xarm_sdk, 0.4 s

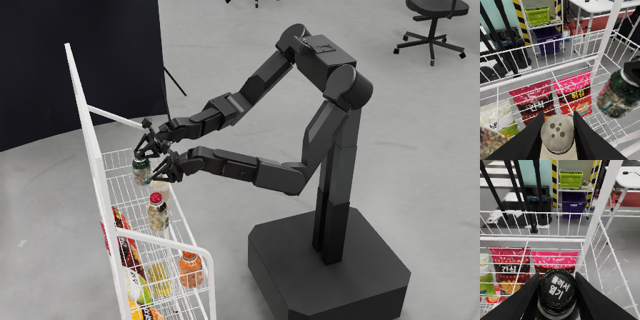R 807 -34 125, 90 2 -43, 3 -100 1, 38. L 777 108 122, 84 -34 -43, -37 -93 0, 31. Base. Camera 1027 1628 1218, -28 -78 -56, -94 34 0
right.set_servo_cartesian([807.0, -34.3, 125.5, 178.6, -64.7, 3.1])
right.set_gripper_position(323)
left.set_servo_cartesian([776.7, 108.4, 122.0, -179.9, -64.6, -21.9])
left.set_gripper_position(265)
base.move(0.0, 0.0, 0.0)

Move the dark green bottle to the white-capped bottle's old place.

right.set_servo_cartesian([807.0, -34.3, 125.5, 178.6, -64.7, 3.0])
right.set_gripper_position(493)
left.set_servo_cartesian([776.7, 108.2, 122.0, -179.9, -64.6, -21.9])
left.set_gripper_position(458)
